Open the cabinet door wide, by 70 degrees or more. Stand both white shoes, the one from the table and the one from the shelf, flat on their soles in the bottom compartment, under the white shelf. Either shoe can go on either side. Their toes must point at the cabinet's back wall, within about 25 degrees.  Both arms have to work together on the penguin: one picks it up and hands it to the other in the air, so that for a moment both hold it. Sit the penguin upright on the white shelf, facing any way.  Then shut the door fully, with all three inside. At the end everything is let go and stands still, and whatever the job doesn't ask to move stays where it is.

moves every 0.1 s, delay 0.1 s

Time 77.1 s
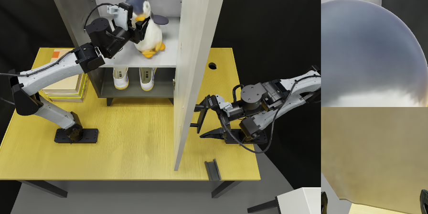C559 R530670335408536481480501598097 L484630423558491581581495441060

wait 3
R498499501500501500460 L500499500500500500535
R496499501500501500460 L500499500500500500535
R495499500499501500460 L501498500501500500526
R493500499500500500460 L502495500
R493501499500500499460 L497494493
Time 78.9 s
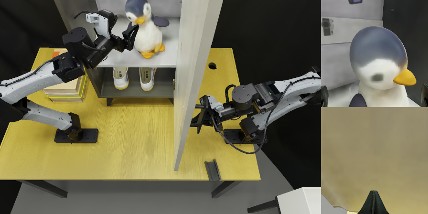C559 R524672336408536483482501598000 L472626409557489582581493442093

R496494498 L499512487500501504500
R496493498 L499510489500501503500
R497493498 L500509490499501503500
R497493498 L500510491499501503500
R497492498 L501510491499501503500
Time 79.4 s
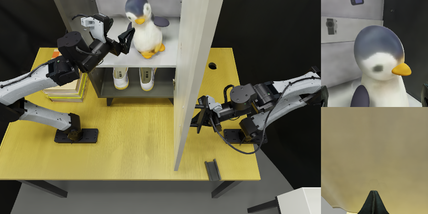C559 R523672336409537483482501598000 L469626405556489582582493443093

R497492498 L500509490
R497492498 L502509492
R498492498 L504510495500501503500
R498491498 L506511497500501503500
R498491498 L507511497500502503500
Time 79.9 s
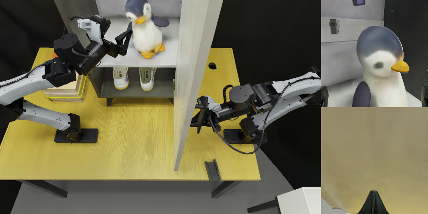C559 R522672336409537483482501598000 L467626403556489582582493444093

R498491498 L507510497500502503500
R499491498 L507509497500502502500
R500491499 L506506497
R500493499 L504503498
R500497499 L502501499
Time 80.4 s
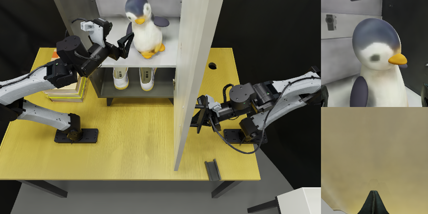C559 R522671335408536482482501598000 L468628402557490582582495443093

hold
hold
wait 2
L502504487498504502500
L504507474496507503500
R495500500500501500500 L501508464494509504500
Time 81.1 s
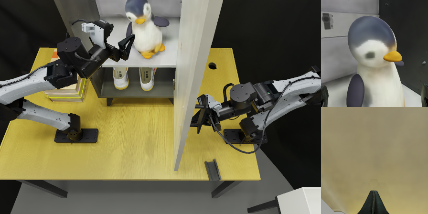C559 R522670335408535482481501598000 L470630399560492580580497440093

R490500500500503500500 L494505462493508502500
R487500501500504500500 L490500463493507500500
R481500502500506500500 L483495465494507498500
R475499504500509500500 L478493466494507498500
R473499506500511500500 L476493468494507499500
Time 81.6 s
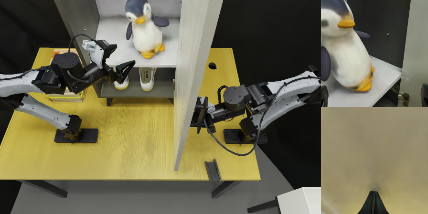C559 R516671334408536484483501599000 L470637380574505567567503426093

R467498510499515501500 L470492479495508499500
R462501512499518500500 L465492490495508499500
R464499513499518501500 L466493496496508499500
R464499517499520501500 L463492502495509498500
R465499520499521501500 L461497506494511500500
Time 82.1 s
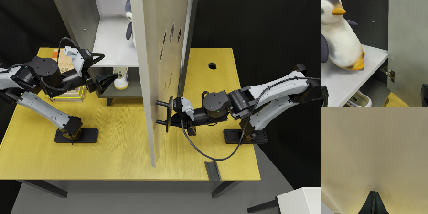C559 R501672336407537499499500600000 L458639372582512556556505417093

R467498521499520501500 L463498506494512500500
R467498524499521501500 L463498499494514498500
R467497529499522501500 L463501489495516499500
R469497531499521501500 L466502485496517500500
R470499535500522501500 L466501482497514498500
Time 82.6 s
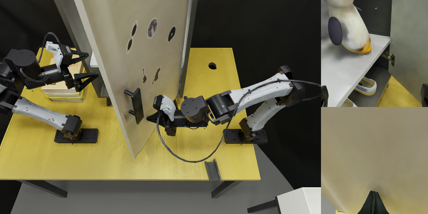C559 R486671341409537518519500598000 L442642375587519545545504411093

R471500537500522501500 L464501479497512497500
R474501536500522501500 L467504474498514498500
R476502539500522500500 L473505461499520498500
R478501541500522500500 L472505459499518497500
R480501540500521501500 L472503462500514496500
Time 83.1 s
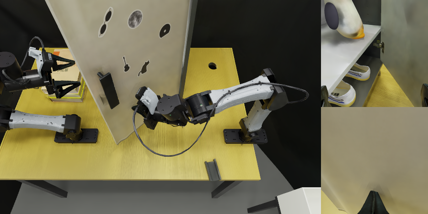C559 R473671352415537537541501591000 L428647370591521535536501407093

R481501545500522501500 L482498470500512496500
R483501547500523500500 L491495480500509497500
R485501544501522501500 L496495488500506498500
R488502548501523501500 L495495492500503498500
R490502550501523501500 L494495494
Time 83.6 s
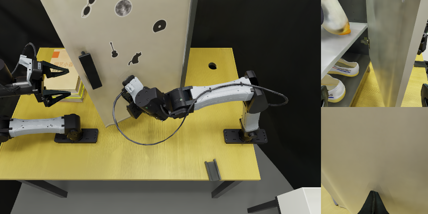C559 R464671366426537555560501580000 L424648363595519526527500404093

R492502545501521501500 L494495495
R494502548501522501500 L495496497
R495502550501522501500 L496498498
R497502546501520502500 L497499499
R501503542501518502500
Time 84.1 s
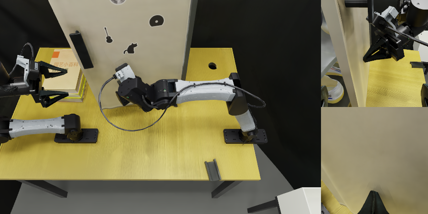C559 R459671382440538570576500565000 L423647362595518525525500403093

R504503535501515501500
R504503530501512500500
R503503521501509500500
R503505514501507500500
R513506497502501499500
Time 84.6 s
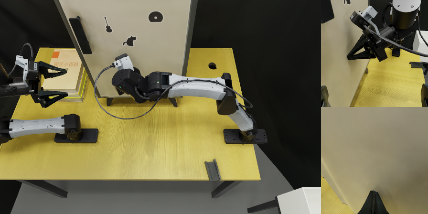C559 R458670392448537577583502555000 L422647361595518525525500403093

R522507483502495499500
R524505483501495497500
R527491476501492499500
R526487473501490501500
R526493472501490499500
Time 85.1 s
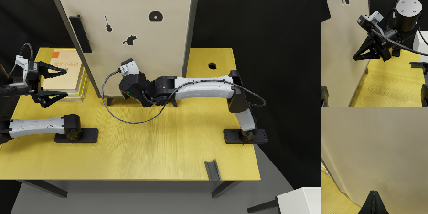C559 R464673388445536575581502559000 L422647361595518525525500403093

R518496480501493498500
R515499483501494498500
R514502485500494498500
R515502484500494498500
R515497486500495500500
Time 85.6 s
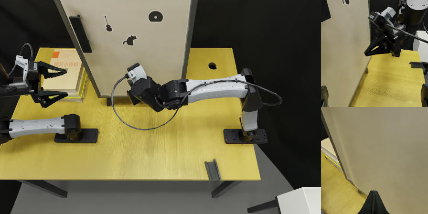C559 R469672381439537570575501566000 L422647361595518525525500403093

R514497487501495500500
R513498488501496499500
R513500489501496499500
R513500489501496499500
R512500491500497499500
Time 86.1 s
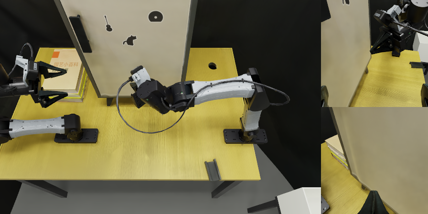C559 R471672378435536567572501570000 L422647361595518525525500403093

R510499493
R508499494
R508501495
R508501496
R508501496
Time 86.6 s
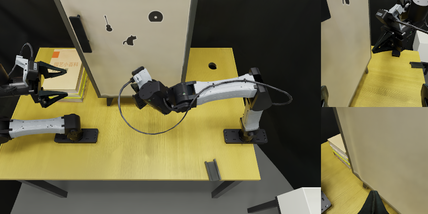C559 R472671376434536565571501571000 L422647361595518525525500403093

R507500497
R505500498
R503501500
R501502501
hold
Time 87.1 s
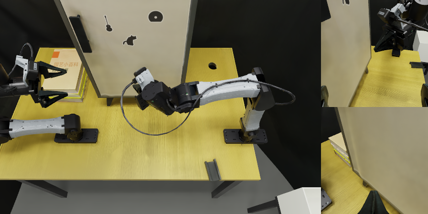C559 R474671375433536565570501571000 L422647361595518525525500403093

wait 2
R500501500501500500540
R500500501501500500540
R500499501500500500540
R500497500500500501540
R499496500500500501540
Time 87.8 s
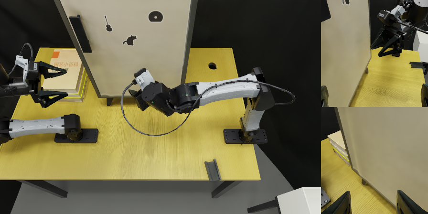C559 R474672375434537565570500571058 L422647361595518525525500403093

R499496500500500501530
R499496500500500501514
R499497500500500501505
R499497500
R500497500
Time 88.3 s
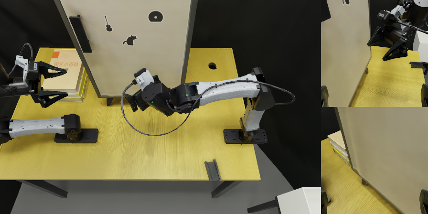C559 R474672375434537565570500571097 L422647361595518525525500403093

R500497500
R500497500
R500497500
R500497500
R500497500
R500497500
R500498500
R500498500
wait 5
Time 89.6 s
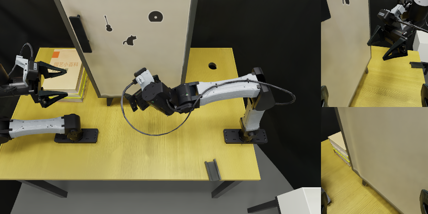C559 R474672375433537565570501572097 L422647361595518525525500403093

hold
hold
hold
hold
hold
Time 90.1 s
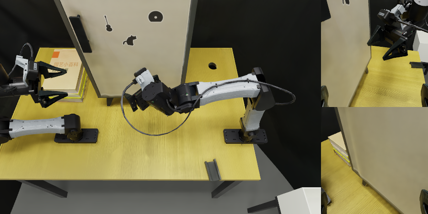C559 R474672375433537565570501572097 L422647361595518525525500403093

hold
hold
hold
hold
hold
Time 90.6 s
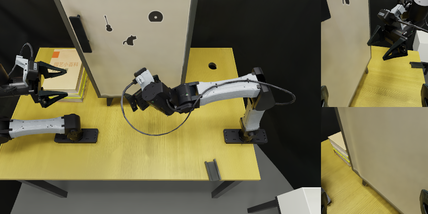C559 R474672375433537565570501572097 L422647361595518525525500403093

done
